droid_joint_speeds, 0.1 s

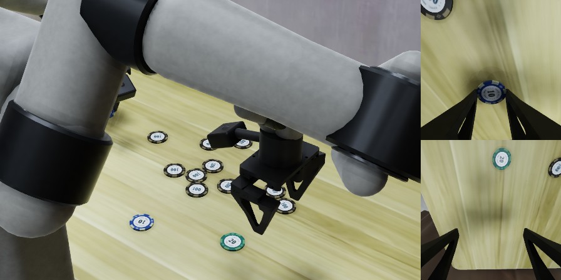R joints -54 73 -75 -141 -7 59 -58, 304 -189 135, -1 -2 -100, 100 -2 -1, 89. L joints -50 51 -64 -76 -20 -4 -61, 464 310 32, 0 0 -100, -94 34 0, 39. Camera -343 -554 768, 66 49 -57, 60 -80 0

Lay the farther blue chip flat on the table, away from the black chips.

[0.00, 0.00, 0.00, 0.00, 0.00, 0.00, 0.00, 0.01, 0.01, 0.07, 0.09, 0.16, -0.02, -0.25, 0.01, 0.63]
